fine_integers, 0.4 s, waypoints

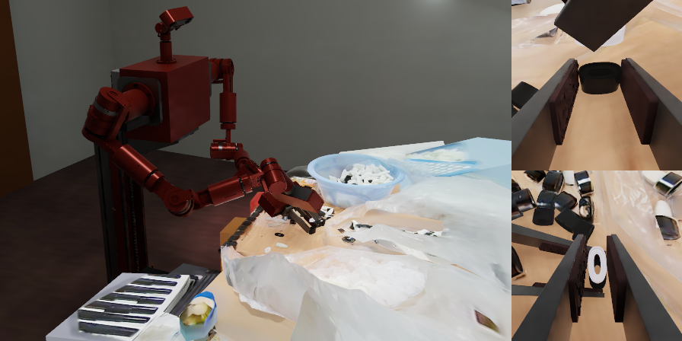R 523 -48 60, 28 62 -73, 92 -39 2, 13. L 515 -46 20, 80 -39 -46, -44 -90 -1, 28. Camera 949 -1738 846, -32 88 -34, 94 34 0
52342,-4759,6050,-21670,-14471,-8706,1285,51492,-4610,1955,24435,-5704,14804,2825

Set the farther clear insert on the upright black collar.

52290,-4842,4012,-21620,-14467,-8605,773,51489,-4613,1956,24433,-5705,14804,2335
